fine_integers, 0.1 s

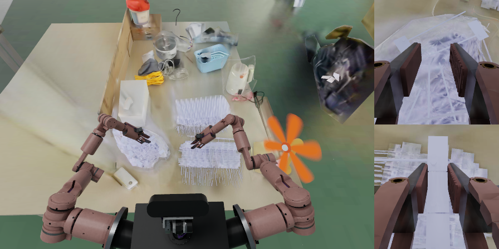R 502 -73 101, -4 59 -81, 100 6 -1, 18. L 535 212 137, 10 -56 -83, -96 -26 6, 30. Camera -138 -23 1267, 57 -1 -82, -2 -100 0
50163,-7323,10122,-18014,-18995,-5798,1848,53493,21198,13653,21309,-16084,6058,2980

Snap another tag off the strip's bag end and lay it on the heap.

50112,-7143,10268,-18081,-18988,-5755,840,52672,9186,12787,20160,-16601,6103,3182
